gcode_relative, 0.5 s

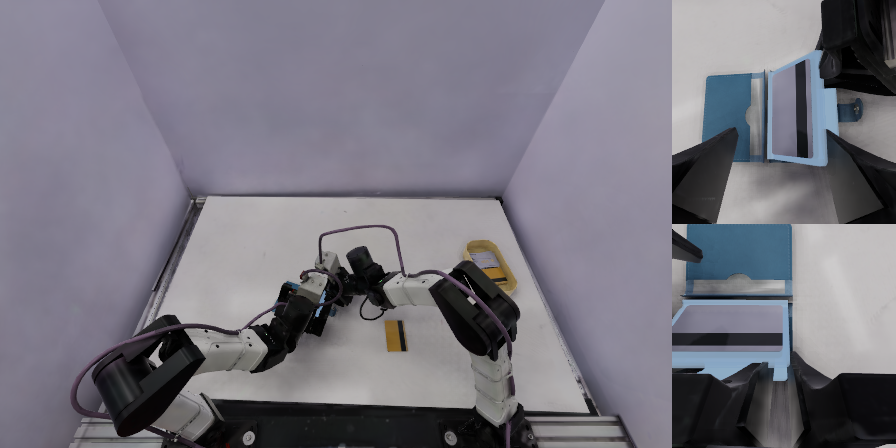R 349 52 21, 28 77 -57, 94 -34 0, 11. L 297 109 45, 84 -21 -50, -34 -93 -17, 81. Camera -121 20 857, 66 1 -75, 0 -100 -1

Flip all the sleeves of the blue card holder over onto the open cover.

T1 G91 G1 X0.0 Y0.0 Z0.0 A0.0 B0.0 C0.0 S9.7
T2 G91 G1 X1.5 Y4.8 Z4.5 A0.0 B0.0 C0.0 S81.8
